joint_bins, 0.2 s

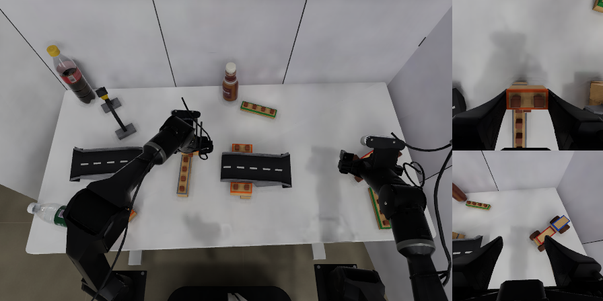R joints -8 57 -43 -1 32 -1, 297 -344 180, 73 -9 -68, -12 -99 0, 79. L joints -29 109 -85 10 55 -33, 393 114 58, 27 -3 -96, -7 -100 1, 63. Camera 2 13 852, 43 -1 -90, -2 -100 0

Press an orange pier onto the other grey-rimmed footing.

128 128 128 128 128 128 204 128 133 130 127 130 129 131
